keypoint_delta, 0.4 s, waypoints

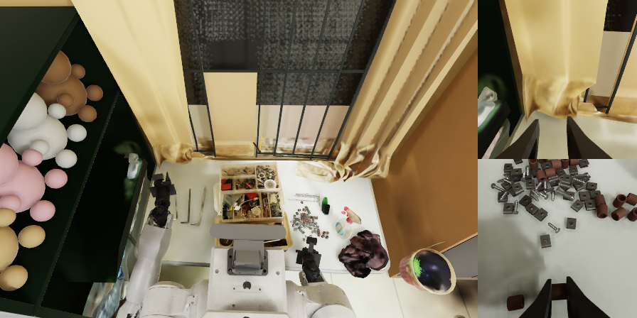R 294 1384 406, 15 70 70, 98 -1 -20, 13. L -354 1092 651, -12 16 98, 99 0 12, 23. Camera 1424, -2 83 56, 100 2 0

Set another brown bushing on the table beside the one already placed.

R498521496504498501495498503 L500500500505500500496500499
